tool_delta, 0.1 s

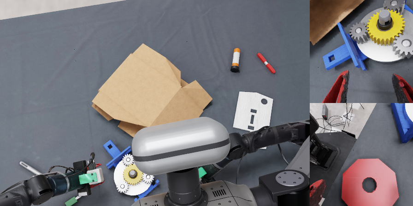R 121 1239 190, -57 72 -41, -58 1 82, 98. L -185 1187 216, 63 71 33, 20 26 -94, 47. Camera 1287, 0 93 37, 100 0 0

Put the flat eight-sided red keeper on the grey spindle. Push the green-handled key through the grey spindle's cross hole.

R502501505501501499500 L439540461516503466499
